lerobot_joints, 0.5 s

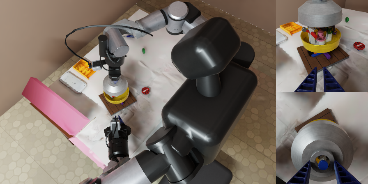R joints -106 -33 84 -74 -99 75 -68, 442 3 215, 14 11 -98, 68 -73 1, 40. L joints -40 77 -97 -117 -93 44 -54, 324 128 128, 67 -70 -24, -72 -69 0, 13. Camera -42 415 1153, 32 -39 -86, -78 -62 -1
{"right_j1.pos": -106.2, "right_j2.pos": -33.0, "right_j3.pos": 83.8, "right_j4.pos": -73.5, "right_j5.pos": -98.9, "right_j6.pos": 75.0, "right_j7.pos": -68.2, "right_grip.pos": 39, "left_j1.pos": -39.8, "left_j2.pos": 76.8, "left_j3.pos": -97.5, "left_j4.pos": -117.4, "left_j5.pos": -92.7, "left_j6.pos": 44.1, "left_j7.pos": -54.3, "left_grip.pos": 13}

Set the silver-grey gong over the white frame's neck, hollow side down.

{"right_j1.pos": -105.1, "right_j2.pos": -32.9, "right_j3.pos": 84.2, "right_j4.pos": -73.3, "right_j5.pos": -98.5, "right_j6.pos": 73.9, "right_j7.pos": -68.6, "right_grip.pos": 0, "left_j1.pos": -39.8, "left_j2.pos": 76.8, "left_j3.pos": -97.5, "left_j4.pos": -117.4, "left_j5.pos": -92.7, "left_j6.pos": 44.1, "left_j7.pos": -54.3, "left_grip.pos": 12}
